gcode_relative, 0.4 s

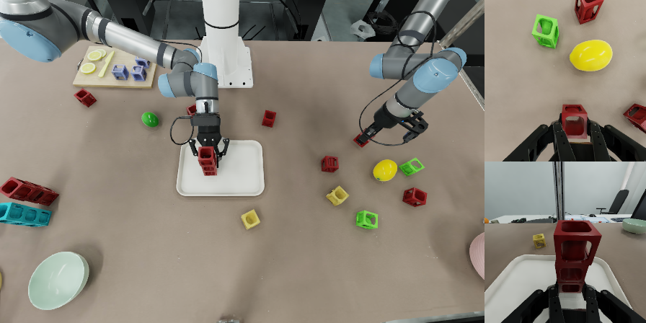R 520 -55 45, 82 -1 -57, -1 -100 0, 45. L 427 532 51, 0 0 -100, 60 -80 -1, 45. Camera 804 10 700, -41 7 -91, 5 100 5

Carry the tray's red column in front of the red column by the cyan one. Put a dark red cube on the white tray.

T1 G91 G1 X-0.3 Y-6.9 Z18.2 A0.0 B0.0 C0.0 S5.1
T2 G91 G1 X0.5 Y-3.6 Z22.4 A0.0 B0.0 C0.0 S5.2
